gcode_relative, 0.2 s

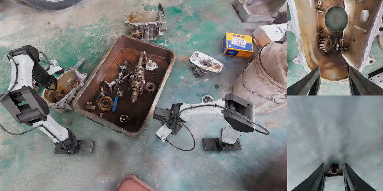R 91 -125 17, 0 -1 -100, 69 73 -1, 30. L 291 511 178, -1 0 -100, -58 -81 1, 44. Camera -170 23 928, 47 0 -88, -2 -100 0

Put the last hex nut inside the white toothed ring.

T1 G91 G1 X-0.2 Y-0.4 Z-0.2 A0.0 B0.0 C0.0 S28.3
T2 G91 G1 X0.0 Y0.0 Z0.0 A0.0 B0.0 C0.0 S43.4
